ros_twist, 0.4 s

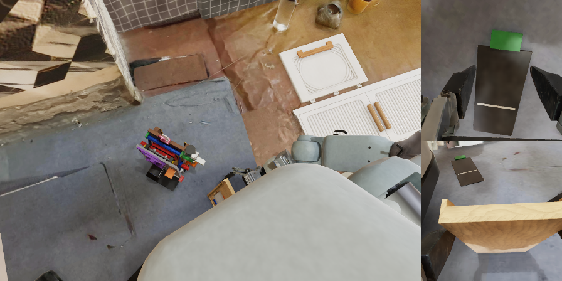R 180 -93 141, 8 89 -45, 100 -8 2, 95. L 76 351 83, -7 1 -100, 92 38 -6, 56. Camera 98 18 1202, 25 -15 -96, -52 -85 0

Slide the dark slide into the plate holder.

right_twist: {linear: {x: 0.000, y: 0.000, z: 0.000}, angular: {x: 0.00, y: 0.00, z: 0.00}}
right_gripper: {position: 0.083}
left_twist: {linear: {x: -0.008, y: 0.029, z: -0.001}, angular: {x: 0.00, y: -0.11, z: -0.20}}
left_gripper: {position: 0.056}
